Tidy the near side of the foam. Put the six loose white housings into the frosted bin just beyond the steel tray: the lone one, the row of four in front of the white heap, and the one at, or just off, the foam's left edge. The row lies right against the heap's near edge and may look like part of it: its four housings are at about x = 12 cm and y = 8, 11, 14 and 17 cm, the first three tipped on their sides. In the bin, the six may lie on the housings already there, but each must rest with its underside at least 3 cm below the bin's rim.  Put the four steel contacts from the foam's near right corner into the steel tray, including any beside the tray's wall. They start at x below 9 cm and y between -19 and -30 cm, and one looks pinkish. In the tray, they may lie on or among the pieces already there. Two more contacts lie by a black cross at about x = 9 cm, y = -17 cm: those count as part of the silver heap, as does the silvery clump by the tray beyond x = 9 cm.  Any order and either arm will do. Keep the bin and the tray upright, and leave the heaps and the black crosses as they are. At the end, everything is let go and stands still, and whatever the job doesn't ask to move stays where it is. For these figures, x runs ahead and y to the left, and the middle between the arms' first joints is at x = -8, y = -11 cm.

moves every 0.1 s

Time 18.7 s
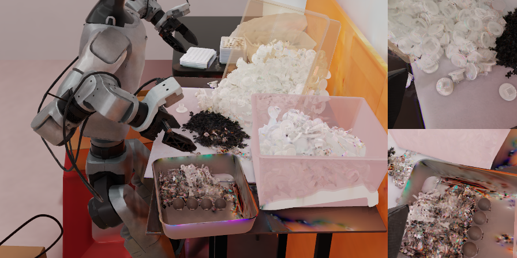C528 R500626488575557534536509407083e431622488 L496631626571563469462498407082e434629626

L501510502501499503489
L502520504503497507489
L503536507505495512473
L504548511507493516478
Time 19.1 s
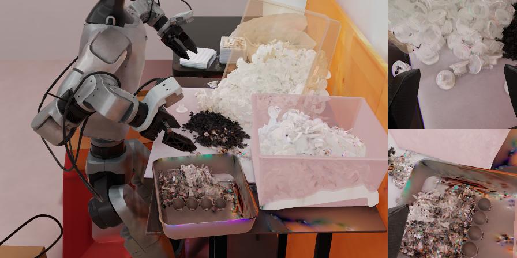C528 R500626488575557534536509407083e431622488 L497639627566570473466496406057e434629626

L504551511508493517472e502496504
L504548510508494516483e506497506
L502535506505496512485
L501525503503497509492
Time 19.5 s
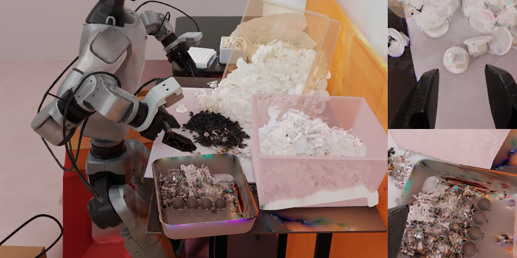C528 R500626488575557534536509407083e431622488 L499654629554582482472497404031e435628627

L500512504503498505500
L500504504503499502500
L501500503
L501498503
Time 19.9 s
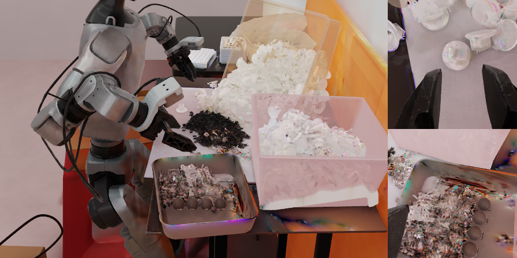C528 R500626488575557534536509407083e431622488 L499656629551584483473496404029e436629627

L501498503
L501498504
L501498503
L501498502
